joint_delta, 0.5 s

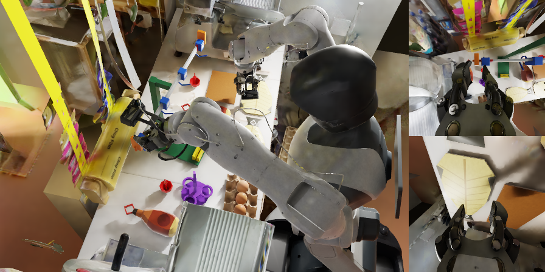R joints 66 -82 -109 -105 -44 -42 -29, 332 -390 58, -17 -4 -98, 96 21 -17, 59. L joints 98 69 -121 -81 -64 16 -49, 551 175 425, 69 -9 -72, -14 -99 -1, 23. Camera 239 700 1335, 14 -53 -84, -97 -26 1

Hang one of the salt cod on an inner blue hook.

R500500500500500500500501 L355493625387510434529501
